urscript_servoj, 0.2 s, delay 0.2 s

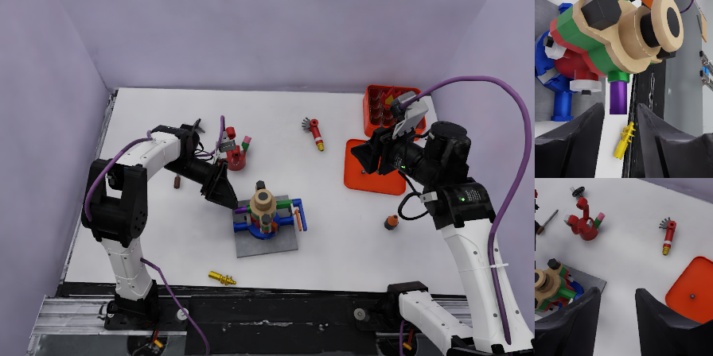R joints 7 55 66 -32 -25 0, 285 -193 338, 79 53 -32, 51 -85 -14, 31. L joints -13 110 76 -66 70 45, 254 94 140, -27 -90 -35, -63 -11 77, 30. Camera -166 15 965, 51 0 -86, 0 -100 0
servoj([0.1210, 0.9637, 1.1525, -0.5506, -0.4426, 0.0065]) # right
rq_move(165) # right
servoj([-0.2218, 1.9198, 1.3309, -1.1470, 1.2186, 0.7770]) # left
rq_move(166) # left

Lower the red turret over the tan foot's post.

rq_move(164) # right
servoj([-0.2189, 1.9749, 1.5580, -1.3117, 0.9809, 0.7373]) # left
rq_move(134) # left
